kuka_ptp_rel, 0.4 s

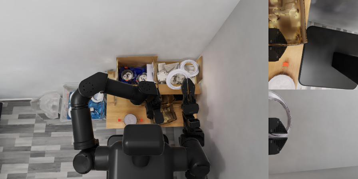R joints 42 -8 -10 -148 -9 -18 5, 367 -251 365, 87 13 47, 9 -99 10, 9. L joints 72 171 69 -112 27 13 -66, 226 -83 93, -21 -3 -98, -16 99 0, 3. Camera 59 19 1176, 31 1 -95, -1 -100 -1

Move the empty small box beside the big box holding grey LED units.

R: GRIP(0.0)
L: PTP_REL {A1 -0.99, A2 -0.34, A3 0.90, A4 -0.22, A5 0.51, A6 -0.92, A7 -1.32}
L: GRIP(0.0)
